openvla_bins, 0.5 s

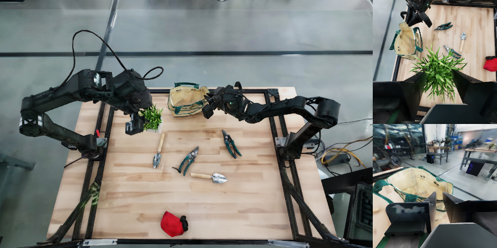R 100 -135 917, -65 -46 61, 71 -64 28, 13. L -143 -32 710, 48 30 82, 12 91 -40, 51. Camera 925, -1 -42 -91

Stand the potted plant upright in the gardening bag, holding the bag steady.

128 128 128 128 128 128 38 150 91 141 127 121 105 30
